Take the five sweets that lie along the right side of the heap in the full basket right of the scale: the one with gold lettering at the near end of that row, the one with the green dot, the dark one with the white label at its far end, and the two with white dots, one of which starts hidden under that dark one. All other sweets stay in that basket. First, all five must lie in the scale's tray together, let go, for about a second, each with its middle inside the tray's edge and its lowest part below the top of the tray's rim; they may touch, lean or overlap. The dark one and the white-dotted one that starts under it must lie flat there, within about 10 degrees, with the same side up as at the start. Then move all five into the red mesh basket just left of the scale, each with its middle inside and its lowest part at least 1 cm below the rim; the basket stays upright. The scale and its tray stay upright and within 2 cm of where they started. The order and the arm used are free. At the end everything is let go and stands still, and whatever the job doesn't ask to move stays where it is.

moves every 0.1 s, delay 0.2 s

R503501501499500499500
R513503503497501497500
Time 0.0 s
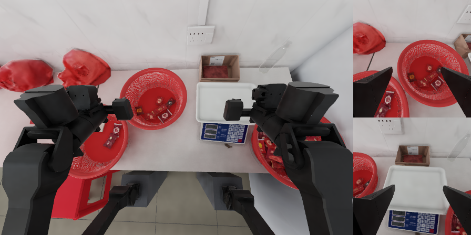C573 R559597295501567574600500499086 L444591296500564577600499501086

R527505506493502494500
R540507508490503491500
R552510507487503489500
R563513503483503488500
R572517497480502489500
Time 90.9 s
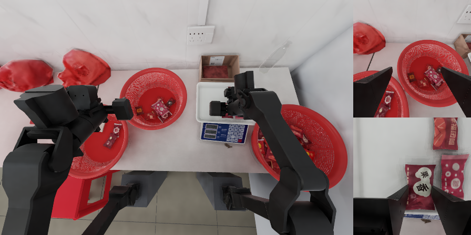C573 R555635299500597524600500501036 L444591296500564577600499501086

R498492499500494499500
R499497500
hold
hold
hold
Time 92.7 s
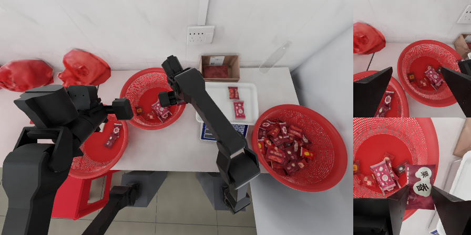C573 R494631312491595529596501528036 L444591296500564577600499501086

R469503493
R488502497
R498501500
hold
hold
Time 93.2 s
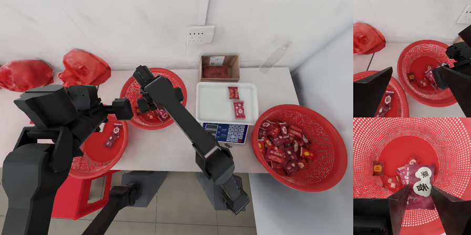C573 R479632309488595530595502531036 L444591296500564577600499501086

hold
hold
R498506500499496499500
R495511500499492498500
R495513500499491498500
R494513500499491498500
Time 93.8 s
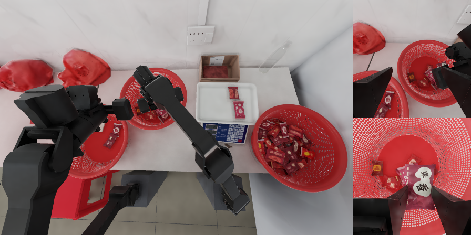C573 R479634310488595528593501536036 L444591296500564577600499501086

R494513500498491498500
R494513501498491499500
R494512501499491499500
R494512501500491499500
R494513500499491499500
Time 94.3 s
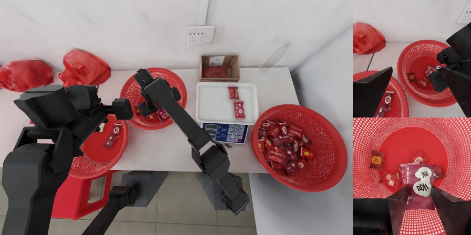C573 R476640310486596524587500549036 L444591296500564577600499501086

R494513500499491499500
R496513500499492499500
R496513501500493499500
R497513500499496499500
R499513500498499498500
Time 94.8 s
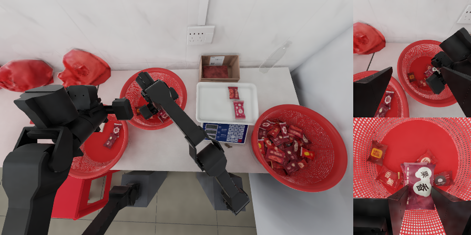C573 R474647310485597520579500561036 L444591296500564577600499501086

R499512500
R499509499
R500505500
R500503500
R499500500500500500517
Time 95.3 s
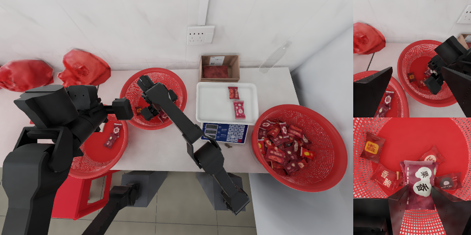C573 R474652309486597518578499563036 L444591296500564577600499501086

R500500500500500500517
R500501500500500500511
hold
R499495499
R500488500501500501500
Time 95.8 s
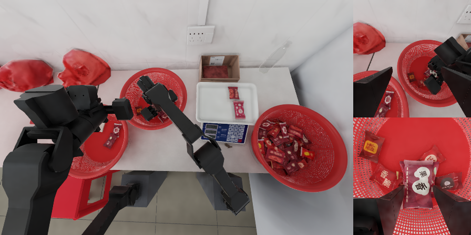C573 R474653309486597518578499563051 L444591296500564577600499501086

R500485500502501502500
R501486500
R503487500501505501500
R505486500501508502500
R506487500501510502500
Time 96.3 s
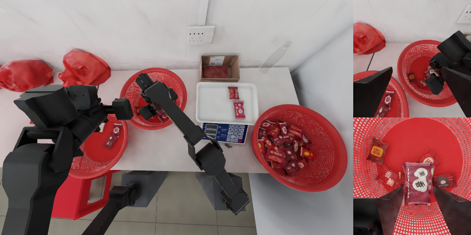C573 R474646309485597520579500561051 L444591296500564577600499501086

R506487500501509502500
R506487500501510501500
R506486500501510501500
R506487500501510502500
R505486500501510502500
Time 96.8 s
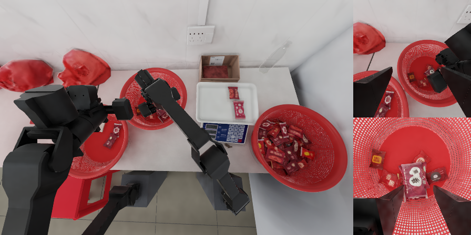C573 R477640310487596525589500546051 L444591296500564577600499501086

R506487500501510502500
R506486500501510502500
R506487500502510502500
R506487500502510502500
R504492500501506501500
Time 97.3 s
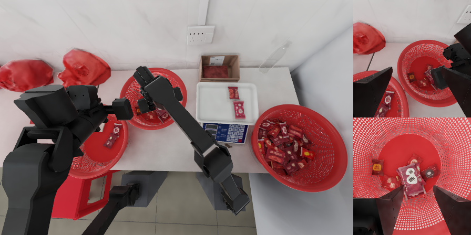C573 R479633310489595530595502530051 L444591296500564577600499501086

R501498500
hold
hold
hold
hold
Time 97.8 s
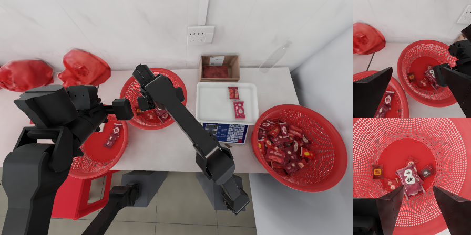C573 R480631310489594531597503525051 L444591296500564577600499501086

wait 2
R507500502
R526500509499502499500
R553499517499504498500
R578499521499506498500
R596501517498507498500
R607503507497509497500
R611505495497509498500
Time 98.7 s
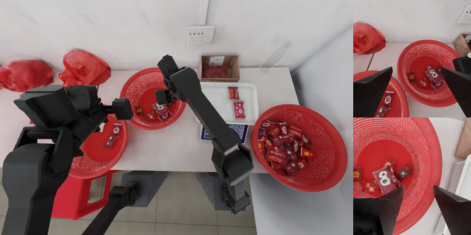C573 R515631318495596529599500516051 L444591296500564577600499501086

R608508482497509498500
R599509472498508499500
R584509465498508499500
R567509465499507500500
R547509470499505500500
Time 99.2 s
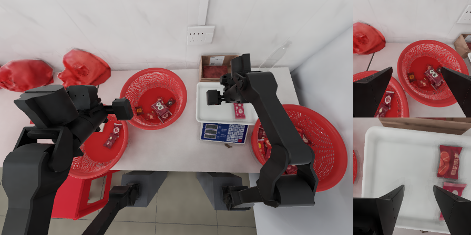C573 R561634308500597525600499502051 L444591296500564577600499501086

R527506481
R510502492
R501499498
hold
hold
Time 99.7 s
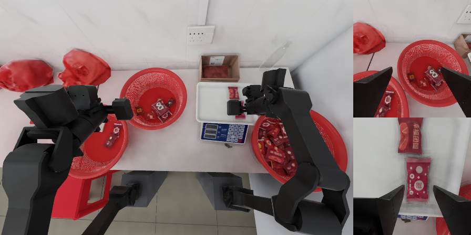C573 R574636300501597525600499498051 L444591296500564577600499501086

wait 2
R500505501
R499510503
R499512504
R500512503
R500508501
R501506501
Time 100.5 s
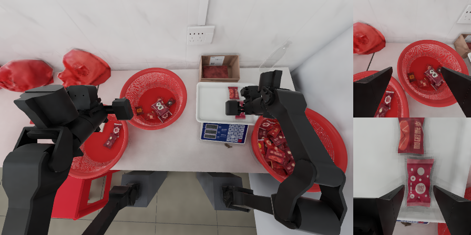C573 R573640301501597525600499498051 L444591296500564577600499501086

R500506502
R501505502
R500504501
R500502500499501500476
R500501500499501500476
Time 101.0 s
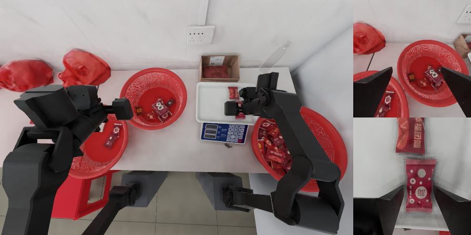C573 R573642301501597525600499498051 L444591296500564577600499501086

R501500500500500500488
R501500500500500500494
R501500500500500500494
R500500500500500500494
R499494499500500500504
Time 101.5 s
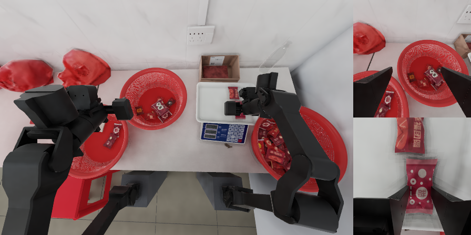C573 R573642301501597524600500497034 L444591296500564577600499501086

R500489497
R500486496501499500500
R499485497
R498485497502496501500
R497486497504493501500
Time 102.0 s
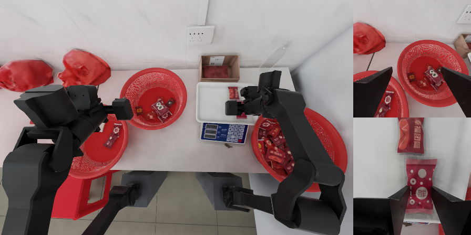C573 R573638300501597525600499498034 L444591296500564577600499501086

R498492498503495501500
R499498500
hold
hold
hold
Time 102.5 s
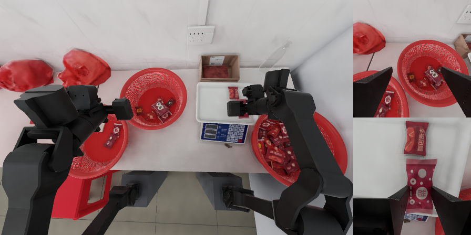C573 R572634300498596528600501504034 L444591296500564577600499501086

hold
R496499504500499500500
R484496518502498499500
R465492536505496499500
R445490549507495500500
R424489556509494501500
R405490554510493502500
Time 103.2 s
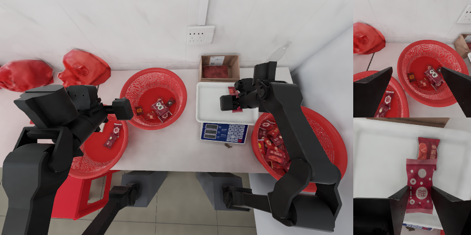C573 R560632312497594533600499509034 L444591296500564577600499501086

R389491547511492504500
R379493534511492506500
R375495519510493507500
R382497504509494507500
R398498493507494508500
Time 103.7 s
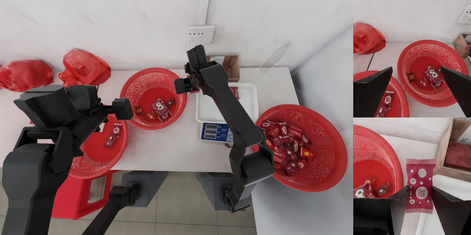C573 R504629332486586549597503523034 L444591296500564577600499501086

R423498489505495507500
R454500492502497504500
R482500497
R498500500
R502501501
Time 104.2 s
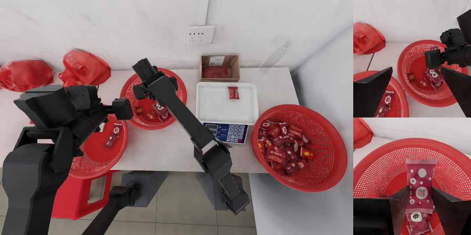C573 R470629329475581553595510530034 L444591296500564577600499501086

hold
hold
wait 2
R497505500501498499500
R494509500501495498500
R492513500500493498500
